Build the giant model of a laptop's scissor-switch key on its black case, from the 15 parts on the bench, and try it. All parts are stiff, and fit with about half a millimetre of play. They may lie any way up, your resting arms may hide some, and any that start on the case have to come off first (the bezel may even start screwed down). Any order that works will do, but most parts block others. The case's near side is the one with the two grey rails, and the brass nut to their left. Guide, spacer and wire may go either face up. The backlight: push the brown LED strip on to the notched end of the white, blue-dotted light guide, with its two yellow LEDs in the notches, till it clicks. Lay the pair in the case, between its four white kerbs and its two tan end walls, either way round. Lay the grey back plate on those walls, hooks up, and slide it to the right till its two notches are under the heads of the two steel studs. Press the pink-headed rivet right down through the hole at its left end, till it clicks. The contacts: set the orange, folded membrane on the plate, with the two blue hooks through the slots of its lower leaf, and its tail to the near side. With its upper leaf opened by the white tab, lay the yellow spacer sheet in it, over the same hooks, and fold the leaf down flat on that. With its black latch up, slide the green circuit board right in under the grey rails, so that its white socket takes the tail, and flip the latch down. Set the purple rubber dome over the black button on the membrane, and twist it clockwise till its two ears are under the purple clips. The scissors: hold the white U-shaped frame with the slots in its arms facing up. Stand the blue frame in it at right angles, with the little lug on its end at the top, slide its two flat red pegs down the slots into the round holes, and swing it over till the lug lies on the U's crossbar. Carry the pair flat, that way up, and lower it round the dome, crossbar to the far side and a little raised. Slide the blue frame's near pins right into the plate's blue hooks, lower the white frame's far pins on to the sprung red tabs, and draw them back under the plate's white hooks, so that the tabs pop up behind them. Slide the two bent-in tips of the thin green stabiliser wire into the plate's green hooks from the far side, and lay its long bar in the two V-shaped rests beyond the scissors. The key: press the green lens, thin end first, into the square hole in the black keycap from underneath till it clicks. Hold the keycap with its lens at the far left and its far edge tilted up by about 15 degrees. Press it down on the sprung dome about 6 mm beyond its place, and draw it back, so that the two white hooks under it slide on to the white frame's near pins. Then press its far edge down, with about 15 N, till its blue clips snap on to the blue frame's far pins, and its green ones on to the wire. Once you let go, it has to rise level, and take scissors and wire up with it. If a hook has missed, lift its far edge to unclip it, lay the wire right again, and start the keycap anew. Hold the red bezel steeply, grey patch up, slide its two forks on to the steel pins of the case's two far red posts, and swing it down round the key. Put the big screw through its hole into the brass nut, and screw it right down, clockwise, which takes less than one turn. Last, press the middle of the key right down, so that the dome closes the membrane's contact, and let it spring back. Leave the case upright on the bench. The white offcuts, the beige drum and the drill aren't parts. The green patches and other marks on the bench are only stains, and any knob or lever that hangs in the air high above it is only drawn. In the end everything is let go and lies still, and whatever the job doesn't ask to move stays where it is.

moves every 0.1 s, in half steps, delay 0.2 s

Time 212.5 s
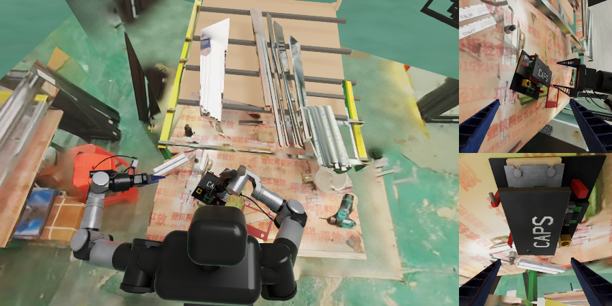C565 R483814354465591522449501414101e567752299 L416792352580551531556417493103e372741271

hold
R532508462495498488493
R566520421491494476493
R577526404489492471482
R577524402489492471485
R577522404489492473483
R577522404487492473490
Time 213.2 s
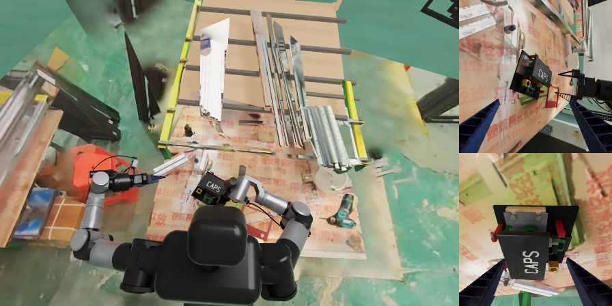C565 R496818339480597514452503412085e572751296 L416792352580551531556417493103e372741271

R577524406487494471487
R577524406487494471492
R577524404485492473500
R577522404485492473500e522484495
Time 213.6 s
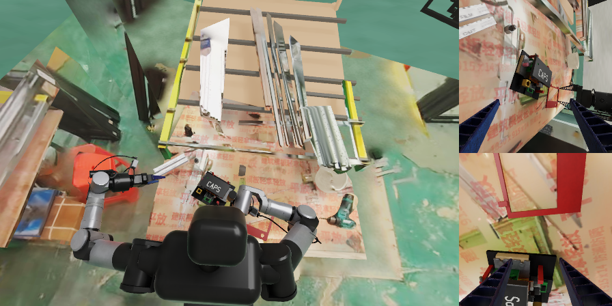C565 R513823319500600505457504410067e579750292 L416792352580551531556417493103e372741271

R577522404485492473500e518480501
R579522406485492471500
R545514444491496484500
R511504483e502494502
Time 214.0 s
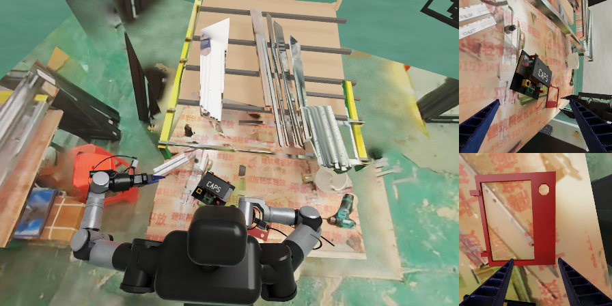C565 R530828299520598495462503408065e583748290 L416792352580551531556417493103e372741271

Re502492506
hold
hold
hold
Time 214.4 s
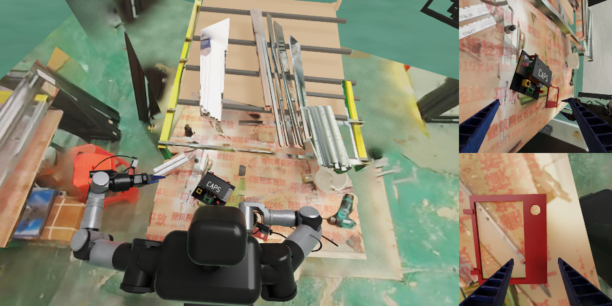C565 R533829294525597492463502407065e583748290 L416792352580551531556417493103e372741271

R504528500
R508554498
R510562494
R508556494e494508500
R506532496e496498506
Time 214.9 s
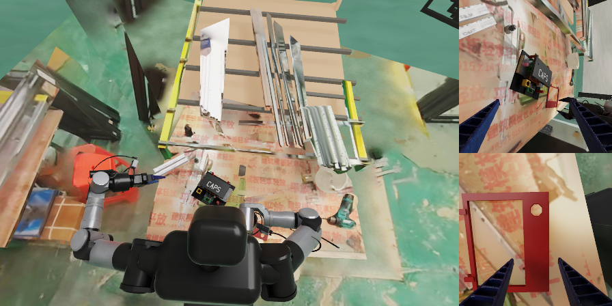C565 R534835294524597493463502407065e583749288 L416792352580551531556417493103e372741271

R506522500
R504526502
R504520498
R502510500
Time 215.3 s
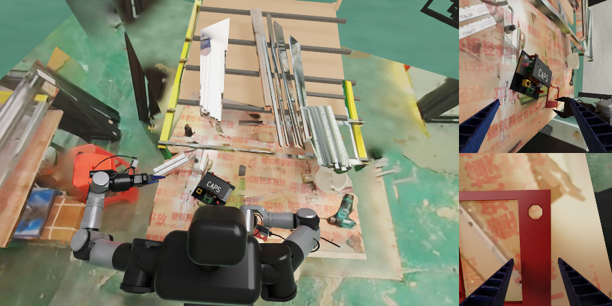C565 R535843293524597492463502407065e582750288 L416792352580551531556417493103e372741271

R500504500502498500468
R500502500502498500468
R500500500500500500481
R502500502500502500488
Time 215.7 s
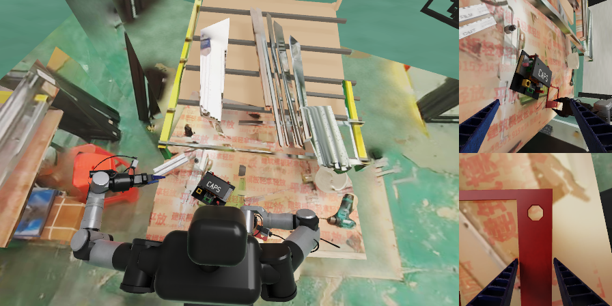C565 R535844293525597493464502407049e582751288 L416792352580551531556417493103e372741271

R502502502500500500488
R502502500500500500488
R500486500
R500472500
R498466504
R500466504
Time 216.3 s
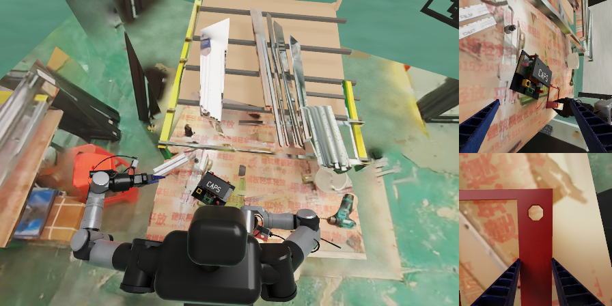C565 R536843293525597492464502407045e583750288 L416792352580551531556417493103e372741271

R500480502
R500494502e498492510
Re498494510
hold
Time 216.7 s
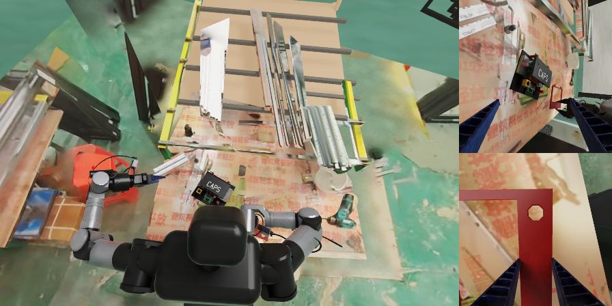C565 R535838293524597492464502407045e584748289 L416792352580551531556417493103e372741271

hold
hold
R470474537505514512490 L552490503506506506468
R440450571511530527490 L606478507513512515468
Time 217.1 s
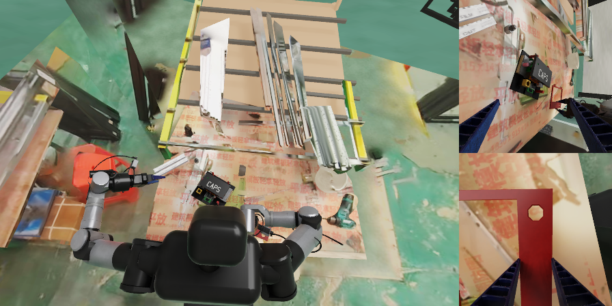C565 R536838293524597493464502407045e584747290 L416792352580551531556417493103e371740271

R427438595514534533490 L634470503515520519460
R430438589512534533490 L632472500515520519464
R429438591510534535490 L630470502515522517460
R432438589506534534490 L630472500513522517475
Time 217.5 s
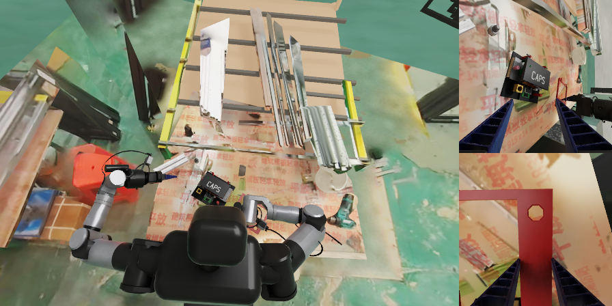C565 R524828306505600496446499416045e586743291 L435788354576558530564425483055e371739273

R433438591504534534490 L630470504515520517490
R431438591504534534490 L632468502515522517500
R429438591500534534490 L580480500508514508500
R430438589498532536490 L526492499504506502500
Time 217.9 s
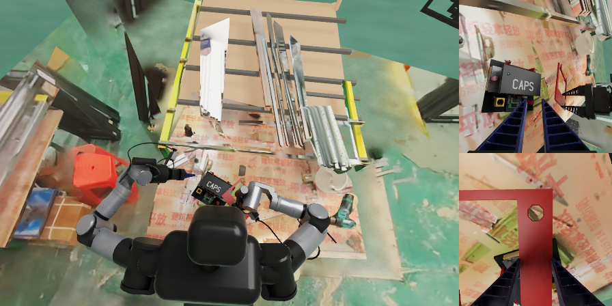C565 R509815324479598501428486432045e586741293 L461783355572565525570436467023e375737284

R431438591496532536490 L498504500
R432438589494532538490
R431436591492532538490
R434438589490530538490
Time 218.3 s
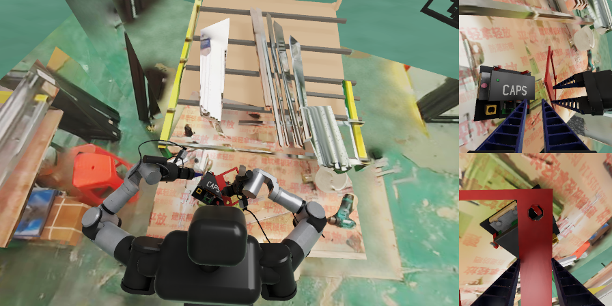C565 R494802342455589507421464451045e582742296 L468781355571566524570439462023e378737290

R431438591488528537490
R432438589486528537490
R461464554493516522490
R493490518498504506490
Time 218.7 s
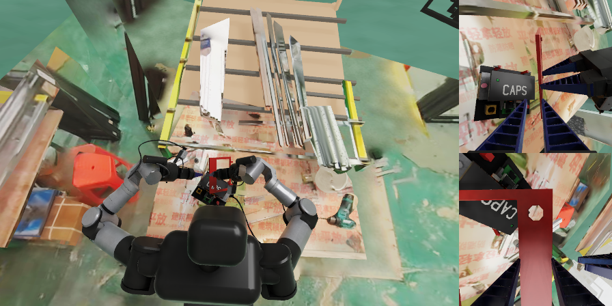C565 R477788362432572512428436474045e574744300 L468781355571566524570439462023e378737290

hold
hold
hold
hold
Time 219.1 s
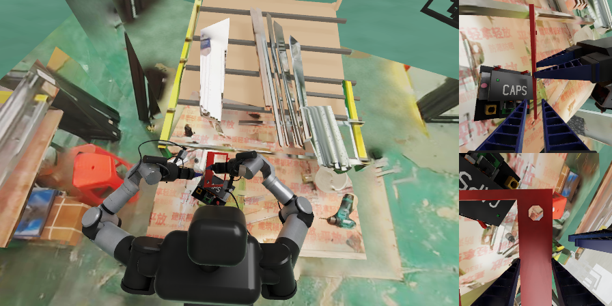C565 R476786364430570513429434476045e571745302 L468781355571566524570439462023e378737290

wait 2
L506506502
L512510505
L514510505
L512510505
L512510505
L510508502
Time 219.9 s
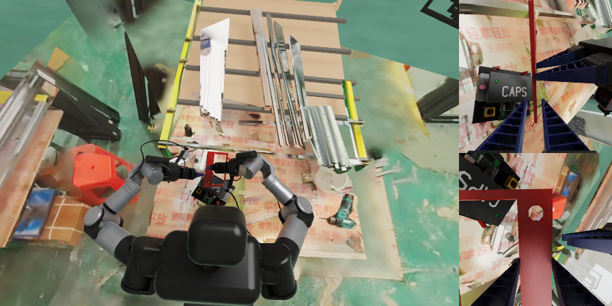C565 R476786364430570513429434476045e571745302 L470783356571566524570439462023e379739291

L508506502
L508506504498500498500
L508506504
L506504502
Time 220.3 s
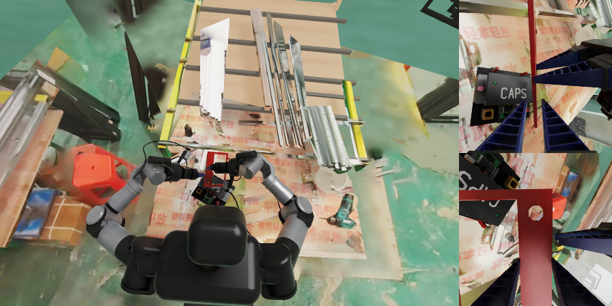C565 R476786364430570513429434476045e571745302 L472785357571566524569439462023e381740291

L506504502
L506506502
L508506502
L508506502
